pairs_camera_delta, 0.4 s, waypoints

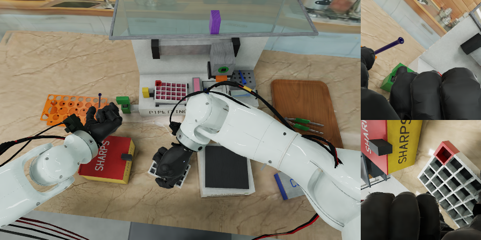R -52 140 709, -33 19 92, 53 -77 35, 59, tips -44 -88 190, -23 -176 207, -24 -119 108, -11 -113 98, 0 -120 88. L -235 -42 725, -42 -73 54, 89 -22 40, 37, tips -48 129 201, -38 170 196, -32 128 106, -16 126 95, -5 130 83. Camera 777, 1 -41 -91

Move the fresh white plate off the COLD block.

R: position x=-12 y=+11 z=+42 rotation rx=+0.6 ry=-2.7 rz=-7.7 grip=-42 thumb thumb_x=+0 thumb_y=+0 thumb_z=+0 index index_x=+0 index_y=-1 index_z=+0 ring ring_x=+0 ring_y=+0 ring_z=+0 | L: position x=+1 y=+2 z=+1 rotation rx=-0.2 ry=+0.1 rz=+0.0 grip=-1
